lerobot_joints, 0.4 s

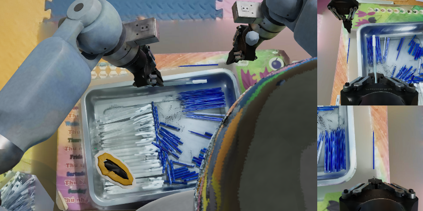R joints -8 69 -40 44 -4 -13 -60, 553 -125 8, -1 29 -96, 100 0 -1, 2. L joints 27 -61 15 -84 20 32 74, 458 53 113, 0 -40 -92, -100 0 0, 6. Camera 5 84 1130, 36 -2 -93, -6 -100 0
{"right_j1.pos": -8.2, "right_j2.pos": 68.7, "right_j3.pos": -39.6, "right_j4.pos": 44.3, "right_j5.pos": -4.1, "right_j6.pos": -12.6, "right_j7.pos": -60.0, "right_grip.pos": 2, "left_j1.pos": 26.5, "left_j2.pos": -61.4, "left_j3.pos": 15.2, "left_j4.pos": -84.3, "left_j5.pos": 20.4, "left_j6.pos": 32.2, "left_j7.pos": 74.1, "left_grip.pos": 6}

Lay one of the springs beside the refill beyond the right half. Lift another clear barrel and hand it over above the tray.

{"right_j1.pos": -8.1, "right_j2.pos": 68.2, "right_j3.pos": -39.5, "right_j4.pos": 45.3, "right_j5.pos": -4.1, "right_j6.pos": -13.2, "right_j7.pos": -60.3, "right_grip.pos": 16, "left_j1.pos": 26.5, "left_j2.pos": -61.4, "left_j3.pos": 15.2, "left_j4.pos": -84.3, "left_j5.pos": 20.4, "left_j6.pos": 32.2, "left_j7.pos": 74.1, "left_grip.pos": 0}
